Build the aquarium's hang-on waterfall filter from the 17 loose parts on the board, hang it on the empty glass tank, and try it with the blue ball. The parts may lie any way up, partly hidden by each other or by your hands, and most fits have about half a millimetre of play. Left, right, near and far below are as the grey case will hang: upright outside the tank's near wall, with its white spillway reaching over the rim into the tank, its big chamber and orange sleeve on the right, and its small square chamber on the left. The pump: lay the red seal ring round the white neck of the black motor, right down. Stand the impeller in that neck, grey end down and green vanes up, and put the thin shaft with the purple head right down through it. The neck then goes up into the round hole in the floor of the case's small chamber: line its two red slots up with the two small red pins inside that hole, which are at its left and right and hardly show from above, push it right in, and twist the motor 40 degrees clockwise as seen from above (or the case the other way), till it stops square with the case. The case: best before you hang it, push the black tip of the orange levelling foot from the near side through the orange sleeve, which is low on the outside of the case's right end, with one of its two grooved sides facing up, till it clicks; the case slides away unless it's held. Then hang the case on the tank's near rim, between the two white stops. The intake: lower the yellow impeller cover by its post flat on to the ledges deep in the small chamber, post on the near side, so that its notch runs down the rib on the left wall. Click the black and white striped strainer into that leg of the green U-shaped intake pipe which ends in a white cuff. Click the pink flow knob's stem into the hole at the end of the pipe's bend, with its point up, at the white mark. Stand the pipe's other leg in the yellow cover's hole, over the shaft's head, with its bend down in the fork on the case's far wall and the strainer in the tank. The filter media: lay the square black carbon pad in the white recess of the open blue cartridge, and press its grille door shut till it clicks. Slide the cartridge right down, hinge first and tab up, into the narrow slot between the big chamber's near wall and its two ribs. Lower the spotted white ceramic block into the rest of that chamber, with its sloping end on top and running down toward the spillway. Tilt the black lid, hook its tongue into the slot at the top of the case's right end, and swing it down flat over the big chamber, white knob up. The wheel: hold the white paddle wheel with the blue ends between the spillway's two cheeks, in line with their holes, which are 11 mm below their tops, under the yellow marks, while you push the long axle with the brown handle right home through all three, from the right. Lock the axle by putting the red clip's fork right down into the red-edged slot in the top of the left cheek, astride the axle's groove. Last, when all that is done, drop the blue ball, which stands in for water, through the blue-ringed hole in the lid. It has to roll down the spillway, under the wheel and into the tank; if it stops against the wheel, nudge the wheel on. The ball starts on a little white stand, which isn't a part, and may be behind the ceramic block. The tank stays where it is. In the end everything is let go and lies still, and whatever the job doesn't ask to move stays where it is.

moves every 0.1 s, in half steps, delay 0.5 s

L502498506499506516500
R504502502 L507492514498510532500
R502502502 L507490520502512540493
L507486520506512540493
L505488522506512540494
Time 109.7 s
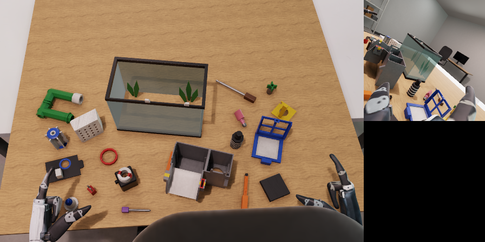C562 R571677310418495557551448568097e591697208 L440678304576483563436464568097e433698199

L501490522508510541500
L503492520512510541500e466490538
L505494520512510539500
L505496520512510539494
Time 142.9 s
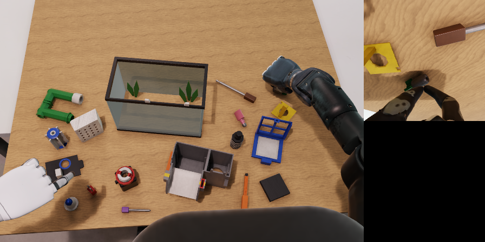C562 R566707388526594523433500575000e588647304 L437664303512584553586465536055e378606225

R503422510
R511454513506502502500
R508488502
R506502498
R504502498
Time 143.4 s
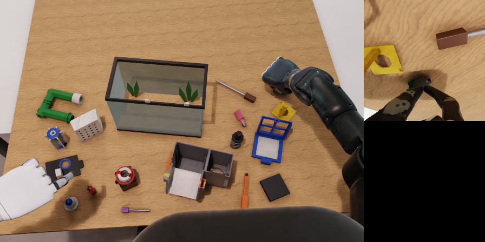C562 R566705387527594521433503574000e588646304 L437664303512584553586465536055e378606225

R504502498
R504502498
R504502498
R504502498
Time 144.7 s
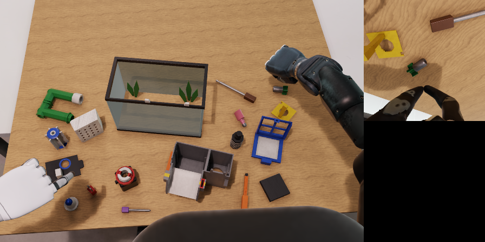C562 R566696389526594523433500574000e591641305 L437664303512584553586465536055e378606225

hold
hold
hold
hold
hold
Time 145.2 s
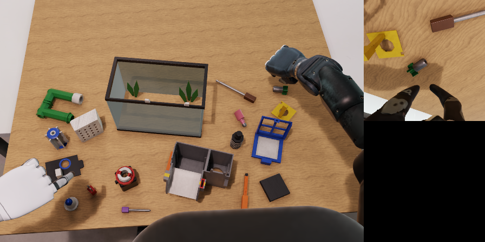C562 R566696389526594523433500574014e591641305 L437664303512584553586465536055e378606225

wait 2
R500464498
R500428498
R507426476502506508509
R513440455501510516509
R525468445499508514506
R538488436495512512510
R536490428493514516510
R530490432495510516507
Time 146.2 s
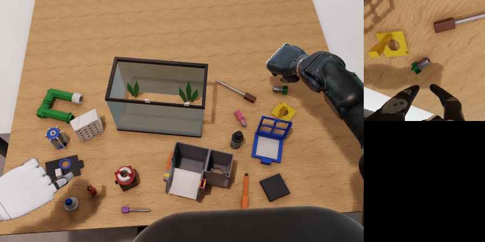C562 R565690387525595521434501575016e594639304 L437664303512584553586465536055e378606225

R534492430495512514511
R533490426493512516510
R530490430493510514506
R532492432493512514510
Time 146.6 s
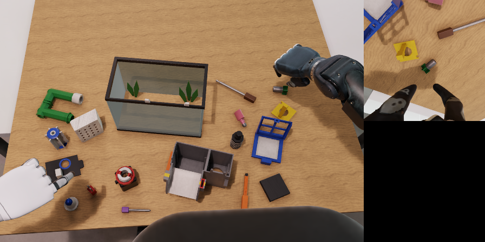C562 R566682376514597519439494579024e607637297 L437664303512584553586465536055e378606225

R528490428493512516510
R528492430493512514506
R530492430493512512508
R528492428493512514508
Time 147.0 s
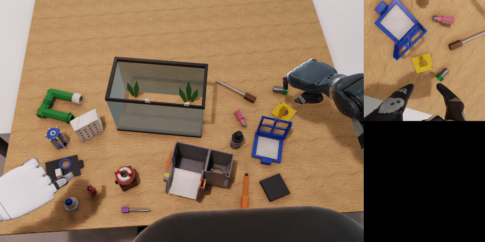C562 R568678363502599515445489583033e618638287 L437664303512584553586465536055e378606225

R528492432495512514505e540502434
R530494430493512514500e538502430
R527500423491512515500
R526504429491512511500
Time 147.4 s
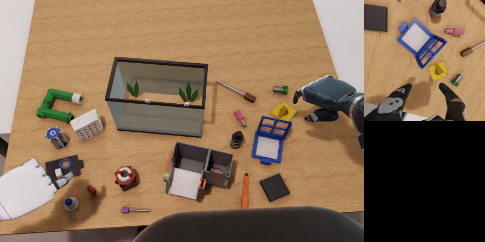C562 R571675349491599510453487587041e627637277 L437664303512584553586465536055e378606225

R523506453494508504500
R520504463494508504500
R514496465498508506500
R520492469500510502500e514408469
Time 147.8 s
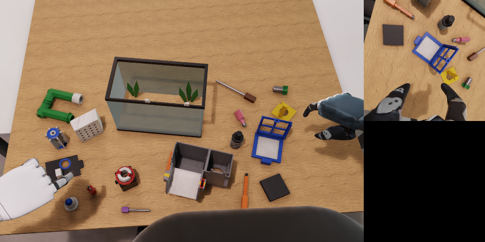C562 R574671336479597508461484591044e634636266 L437664303512584553586465536055e378606225

R519486477500508500500e508424474
R518464495508506498500
R510472497506504500500
R507492486
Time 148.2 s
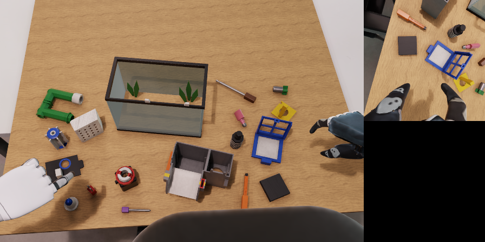C562 R575671327471596504466485593044e639631257 L437664303512584553586465536055e378606225

R507494486500502502500
R505494486500502504500
R507498486
R502498492
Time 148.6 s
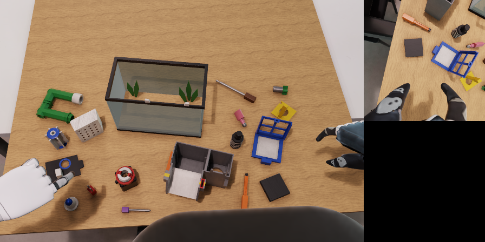C562 R578670322469595505471486595045e640620252 L437664303512584553586465536054e378606225

hold
hold
hold
R496508528500504500500
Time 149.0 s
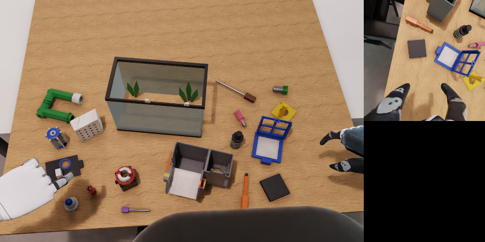C562 R579669319467594504473486595045e641617250 L437664303512584553586465536054e378606225

R492516558498508500500
R481510579502508502500
R473476575512502501500
R473468581514500501496
R479486585508504498500
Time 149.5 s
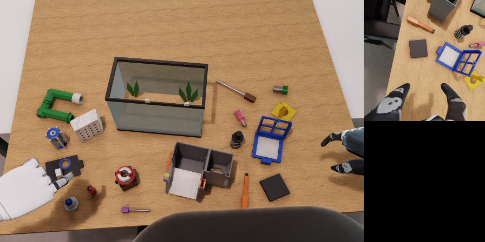C562 R579670319468595504473487595045e641616250 L437664303512584553586465536054e378606225

R481512581500508498500e461488576
R476498559
R472488564508502500500
R482510567502508500500
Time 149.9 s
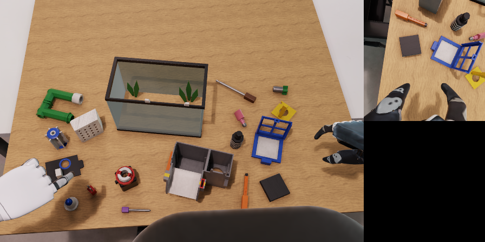C562 R579675328468595502479491597045e637615260 L437664303512584553586465536054e378606225

R483522575500508498500
R481510551
R479516549498504500495
R484526559496508498495e455502555
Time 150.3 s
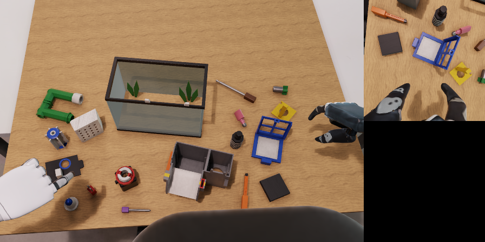C562 R577677340469595504484491598045e632614271 L437664303512584553586465536054e378606225

R482530571496510498500e444504565
R475512551
R471508552502504500500
R480526559498510498500
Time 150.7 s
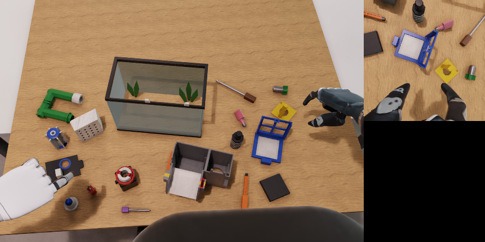C562 R576681352470595506490491599044e626615280 L437664303512584553586465536054e378606225

R482536567496512498500e432516558
R477530541496506500500e445502545
R473524544500506496494
R474522561500512498494
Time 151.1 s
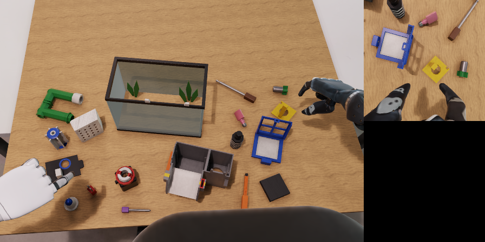C562 R576686362472596506498494600041e618617289 L437664303512584553586465536054e378606225

R476536561498514498500
R476534539496508498500
R478540525494506498500e442518531
R485536523494508498500e442514529
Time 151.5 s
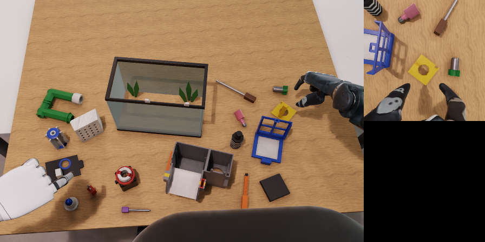C562 R576692372474596505507497600040e609620297 L437664303512584553586465536054e378606225

R480522527498506496500
R474514524500504500500
R481520515498504500500
R487520511498504500500
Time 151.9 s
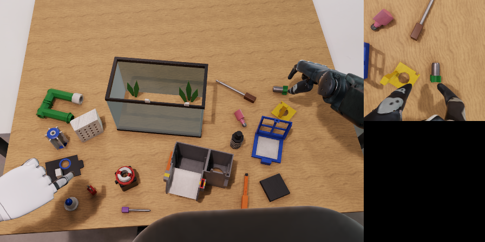C562 R574696382475597507516497599036e600624303 L437664303512584553586465536054e378606225

R488520507498504500500e465508512
R490518507498504500500e463506512
R487508515500500496500
R483504515500500498500
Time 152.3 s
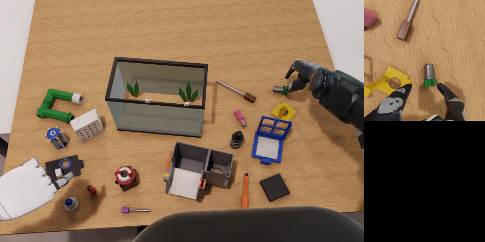C562 R573701386477597507522498597036e591628307 L437664303512584553586465536054e378606225

R486506507
R490504501
R494504498
R496502500
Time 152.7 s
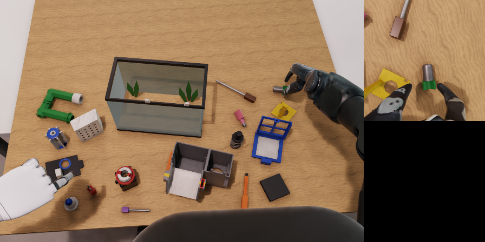C562 R573705387478597506527500596036e586630308 L437664303512584553586465536054e378606225

hold
R496502498
R496502498
hold
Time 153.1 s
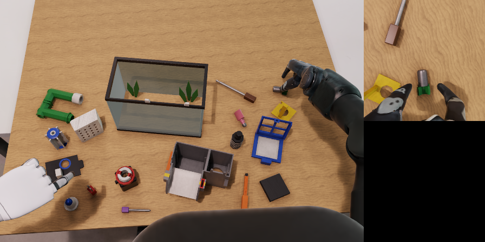C562 R572705390478597507527499596036e583631309 L437664303512584553586465536054e378606225

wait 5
R494516500
R490528499498500502500
R486538495
R486534493498498504500
R488530493
R494524496
R494520498
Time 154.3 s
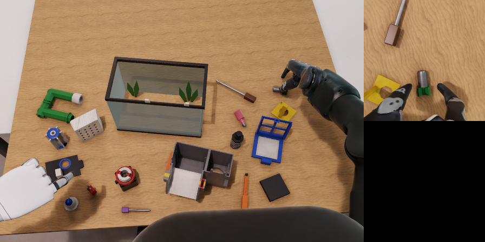C562 R571706390478597507527499596036e583632309 L437664303512584553586465536054e378606225

R494520498
R494520498
R494518498
R494514496
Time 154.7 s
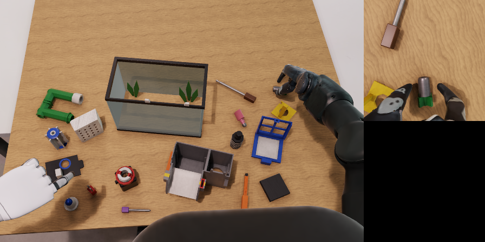C562 R570711389477597506526500597036e580637309 L437664303512584553586465536054e378606225

R494508496
R496504498e492496504
Re490496503
hold
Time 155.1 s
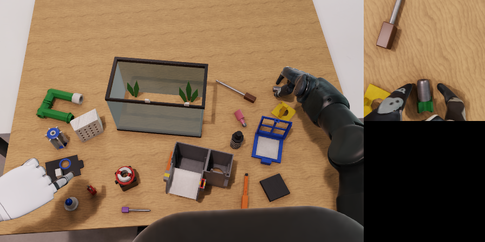C562 R570714389476597506526500596036e578640309 L437664303512584553586465536054e378606225

hold
hold
R498502500500500498466
R498502500500500500466
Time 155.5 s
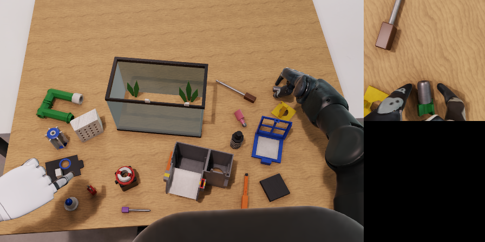C562 R569714389475597506527501596036e578641309 L437664303512584553586465536054e378606225

R498500500500500500488
R500502498498500500488
R500502498498500500488
R500460500
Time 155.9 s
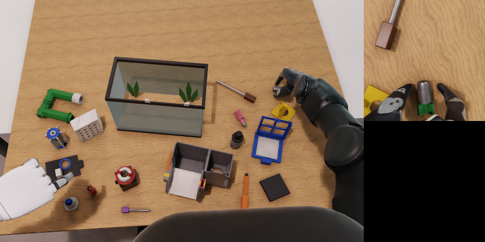C562 R569714389476597506526500597026e577641309 L437664303512584553586465536054e378606225

R504418500
R508424506
R517444519508504498490
R513476511506504498490
R506496498
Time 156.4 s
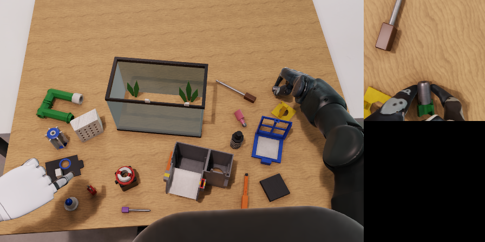C562 R569714389477597505526501597016e577639309 L437664303512584553586465536054e378606225

R504498500
R506496502
R506496502
R506498500
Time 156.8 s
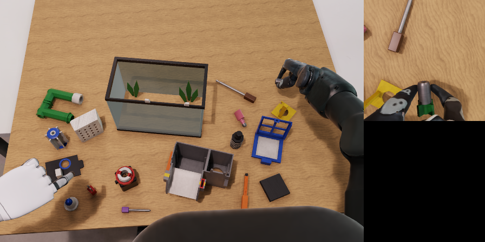C562 R569704390477597506526500597016e580630310 L437664303512584553586465536054e378606225

R506498500
R506498502
R506496502
R504496500
R504496500
R508496502
R508498502
R506498502
R504498500
R504496502
R504496502
R504496500
R504496500
R504496502
R506498502
R504498500
R504498500
R504496502
R506496502
R504496502
R504498500
hold
R516470497510492495490 L516498505488496495495
R528442494521482489490 L531494510477492489495
R534440496516486493490 L533490510485498489500
R538426500518486493490 L531490512485496489500
R532420494523480489490 L531494512475490486500
R522436493516486493490 L527492512485494491500
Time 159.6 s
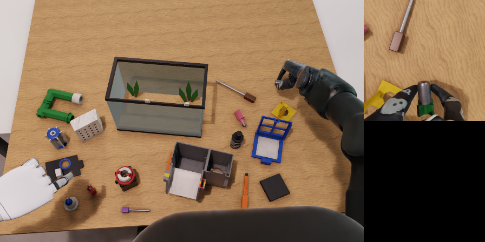C562 R568705388477597506524500597016e582629310 L437665304512585551586465538053e378606226

R522432493518486493490 L529490512485496489495
R519424487525480489490 L533494512475490484495
R515438489518486493490 L527494514485494491500
R515432491518488495490 L529492514485494491500
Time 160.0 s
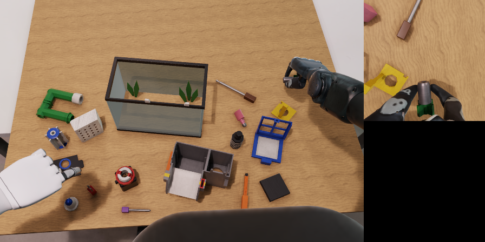C562 R572696386483597515511487599016e590619307 L442664305516591538579465550050e378607230

R509426485523480491490 L533492512477490487500
R507436486518486493490 L527492512485494489500
R507432486518488493490 L527492512485494489495
R497426480523480489490 L531494512475490486495
